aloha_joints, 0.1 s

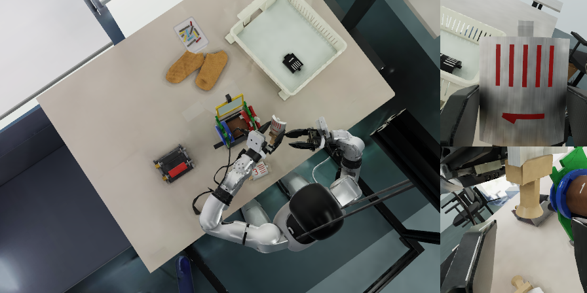R joints -7 -22 -45 -39 69 78 41, 226 -110 179, 55 83 8, 74 -44 -52, 41. L joints -76 55 -61 -21 -102 10 -1, 280 -77 226, 29 -96 -5, -90 -29 34, 50. Camera 188 191 1474, 11 -7 -99, -55 -84 0
[-1.324, 0.968, -1.067, -0.371, -1.782, 0.166, -0.009, 0.61, -0.131, -0.377, -0.793, -0.687, 1.199, 1.363, 0.718, 0.50]

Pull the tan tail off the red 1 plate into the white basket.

[-1.325, 0.966, -1.066, -0.373, -1.778, 0.161, -0.009, 0.47, -0.131, -0.377, -0.793, -0.687, 1.199, 1.363, 0.718, 0.49]
